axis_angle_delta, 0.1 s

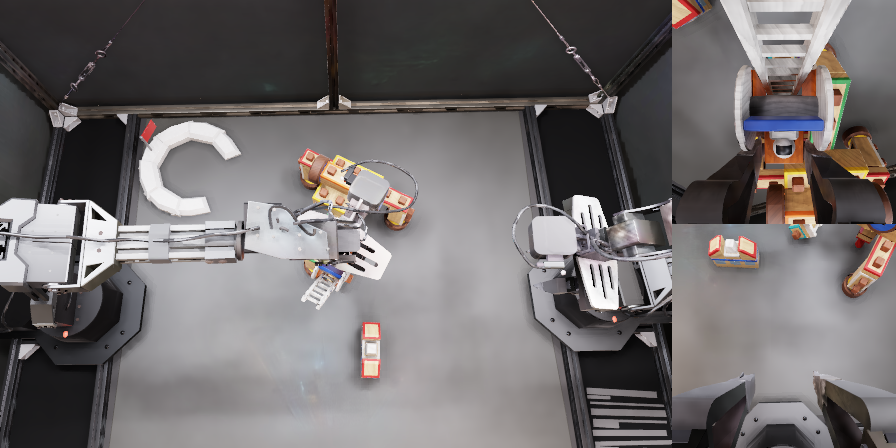R 5 -294 234, 1 42 -91, 100 -2 1, 47. L 65 -13 155, 27 -13 -96, 49 87 2, 30. Camera -146 0 925, 31 0 -95, -3 -100 -1

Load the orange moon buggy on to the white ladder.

right position: -0.2 0.5 -0.5; rotation: -0.95 -0.01 0.31 1.6; gripper: 4.7
left position: 1.4 -1.1 0.1; rotation: 0.25 0.96 0.09 5.7; gripper: 0.0
